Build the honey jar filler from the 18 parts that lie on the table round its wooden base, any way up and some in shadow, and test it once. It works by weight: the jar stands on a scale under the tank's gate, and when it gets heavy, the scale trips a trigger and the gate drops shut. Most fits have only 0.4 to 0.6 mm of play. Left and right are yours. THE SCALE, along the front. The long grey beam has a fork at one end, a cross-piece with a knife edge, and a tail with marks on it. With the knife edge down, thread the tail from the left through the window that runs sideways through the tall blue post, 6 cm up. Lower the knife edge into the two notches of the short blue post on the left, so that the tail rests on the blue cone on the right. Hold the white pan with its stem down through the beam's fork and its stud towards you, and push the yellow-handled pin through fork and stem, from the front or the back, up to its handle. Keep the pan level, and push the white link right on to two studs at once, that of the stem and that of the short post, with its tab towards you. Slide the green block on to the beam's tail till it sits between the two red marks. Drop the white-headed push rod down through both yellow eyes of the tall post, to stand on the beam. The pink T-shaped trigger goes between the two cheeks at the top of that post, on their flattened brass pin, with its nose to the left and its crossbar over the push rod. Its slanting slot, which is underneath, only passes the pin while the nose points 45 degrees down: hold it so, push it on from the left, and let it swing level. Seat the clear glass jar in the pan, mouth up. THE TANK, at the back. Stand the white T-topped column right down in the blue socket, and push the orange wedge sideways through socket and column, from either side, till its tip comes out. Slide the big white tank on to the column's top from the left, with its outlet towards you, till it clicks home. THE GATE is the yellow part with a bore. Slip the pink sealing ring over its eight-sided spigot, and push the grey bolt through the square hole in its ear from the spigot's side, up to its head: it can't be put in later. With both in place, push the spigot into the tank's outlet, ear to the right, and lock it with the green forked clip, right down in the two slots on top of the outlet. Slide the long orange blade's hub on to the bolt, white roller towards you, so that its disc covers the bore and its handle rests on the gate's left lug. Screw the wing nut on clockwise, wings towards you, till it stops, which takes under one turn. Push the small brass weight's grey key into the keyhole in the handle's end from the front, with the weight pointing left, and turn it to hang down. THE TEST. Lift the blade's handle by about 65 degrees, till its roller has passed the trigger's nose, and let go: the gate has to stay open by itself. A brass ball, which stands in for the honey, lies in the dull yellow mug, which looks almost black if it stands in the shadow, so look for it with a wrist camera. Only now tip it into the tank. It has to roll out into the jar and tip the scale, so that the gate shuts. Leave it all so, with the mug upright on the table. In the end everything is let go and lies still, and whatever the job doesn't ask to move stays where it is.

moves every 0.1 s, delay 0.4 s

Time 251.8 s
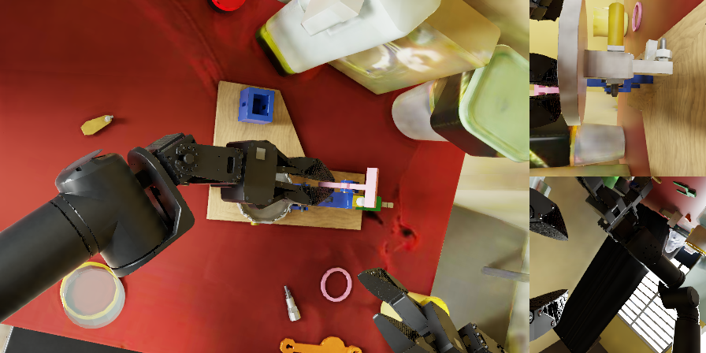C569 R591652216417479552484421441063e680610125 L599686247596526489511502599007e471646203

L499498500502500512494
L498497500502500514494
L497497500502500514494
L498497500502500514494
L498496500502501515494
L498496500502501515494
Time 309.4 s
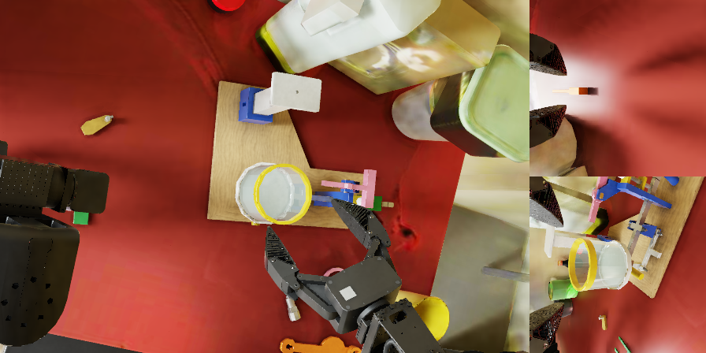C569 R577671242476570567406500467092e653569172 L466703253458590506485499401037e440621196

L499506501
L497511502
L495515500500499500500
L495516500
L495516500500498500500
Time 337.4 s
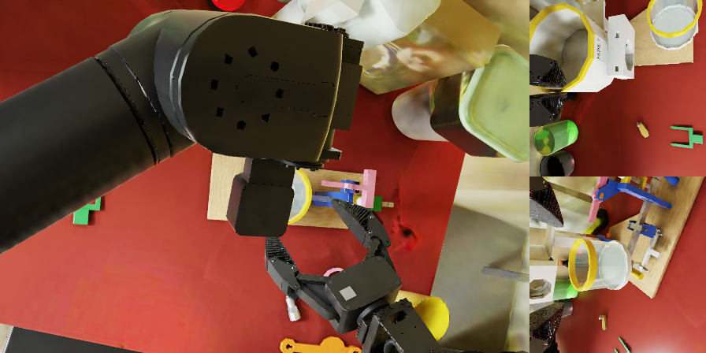C569 R577671242476570567406500467092e653569172 L547656282503597526400500510004e474593225

L502502499e503495501
L503502499e504495501
L502500500
L502500500
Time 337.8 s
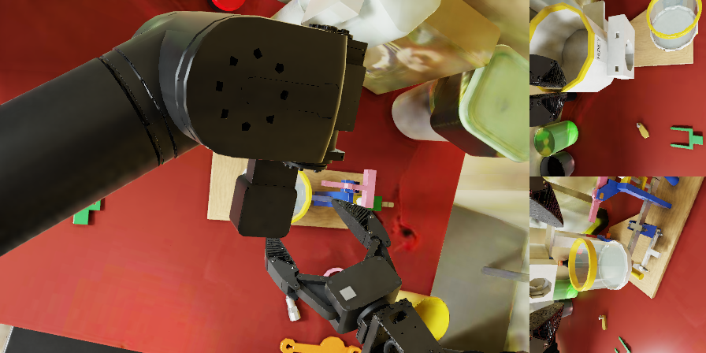C569 R577671242476570567406500467092e653569172 L548656282503597526400500510004e474593225

L502500500
L503500500
L503500499
hold
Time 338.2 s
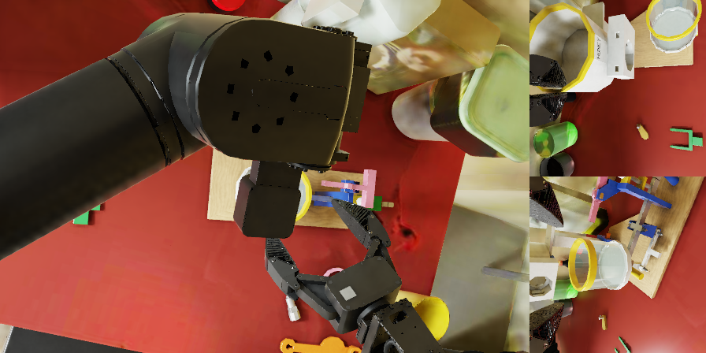C569 R577671242476570567406500467092e653569172 L549656281502597526401500510004e475592225

L502501500
L502501499
L503501499
hold
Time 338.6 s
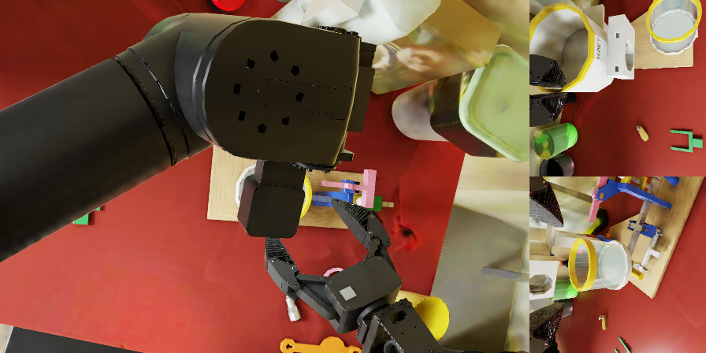C569 R577671242476570567406500467092e653569172 L550656281503597526400500510004e476592225

L502501499
L502501500
L502501500
L501501500
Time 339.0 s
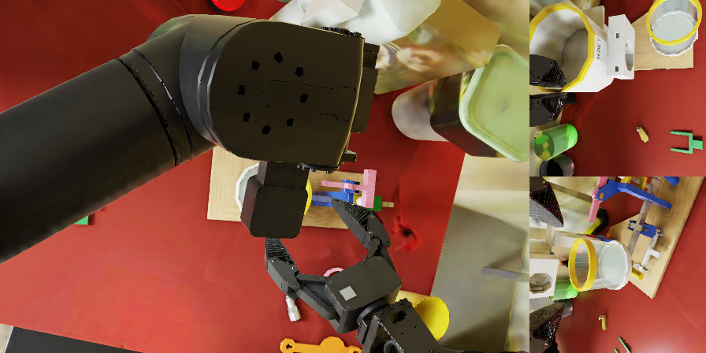C569 R577671242476570567406500467092e653569172 L550656281503597526401500510004e476592226

hold
hold
hold
hold
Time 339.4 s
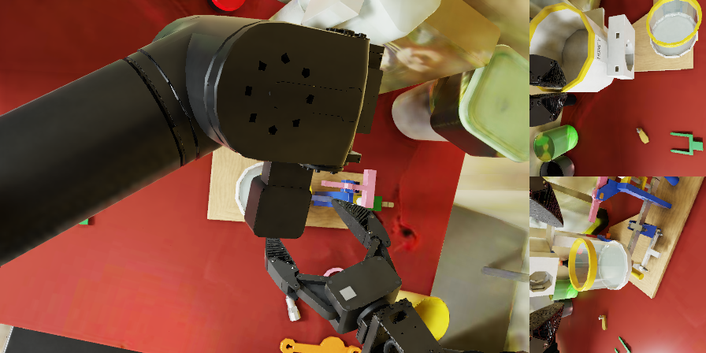C569 R577671242476570567406500467092e653569172 L551656281503597526401500510004e477591226

L501501499
L502501499
L503500499
L503500499
L503500499
L503500500
L503500500
L503500499
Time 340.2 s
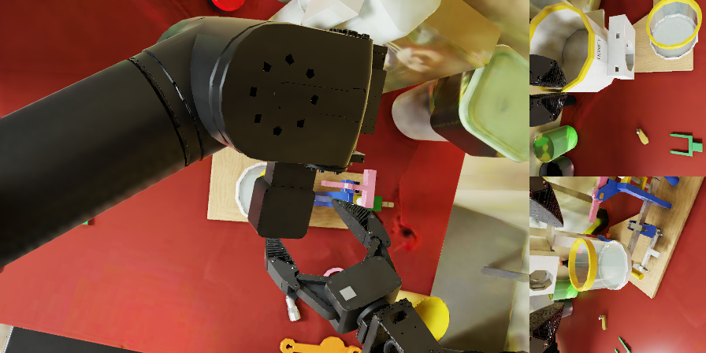C569 R577671242476570567406500467092e653569172 L552656281502597526400500510004e478591226

L504501499
L503501499
L503500499
L503500499
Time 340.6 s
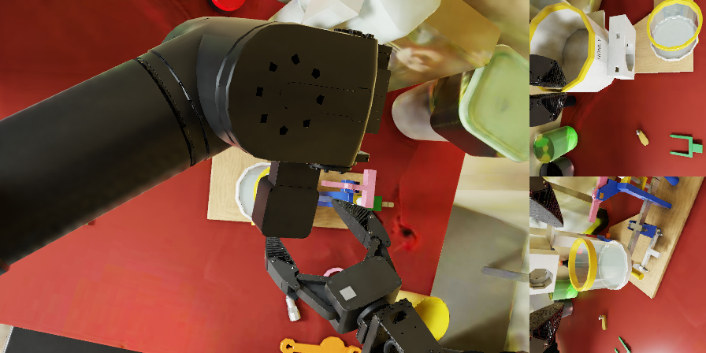C569 R577671242476570567406500467092e653569172 L553656281502597526400500510004e478591226

L504500499
L504501499
L505501499
L500500500
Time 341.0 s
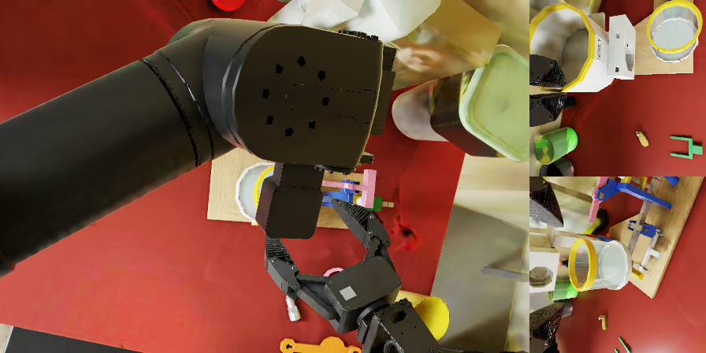C569 R577671242476570567406500467092e653569172 L553656281502597526400500510004e479591226

hold
hold
hold
hold
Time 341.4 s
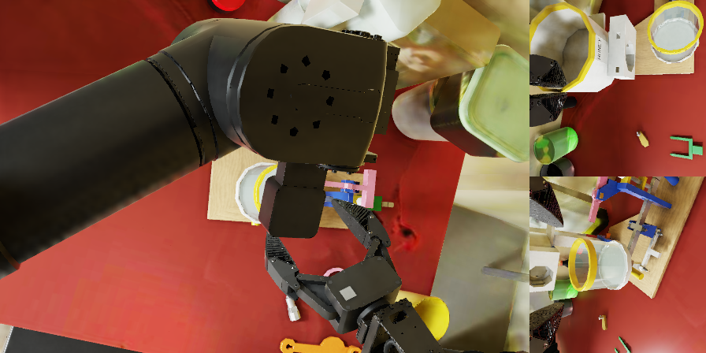C569 R577671242476570567406500467092e653569172 L554656281502597526400499509004e479591226

L502500500
L503500500
L504500499
L500500500
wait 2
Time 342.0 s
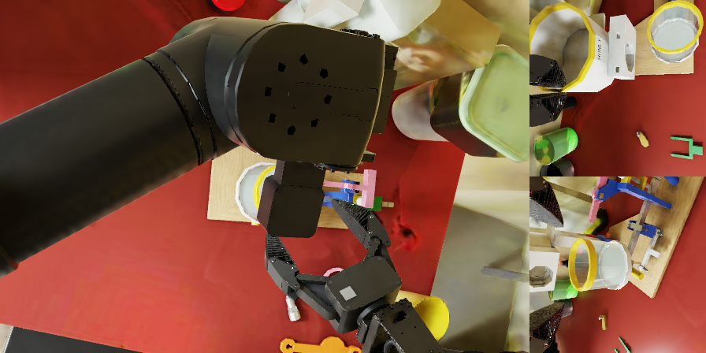C569 R577671242476570567406500467092e653569172 L554656281502597526400500510004e479591226

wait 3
L499500500
L498500500
L497500500
L496500501
L496500501
L496499501
L497499501
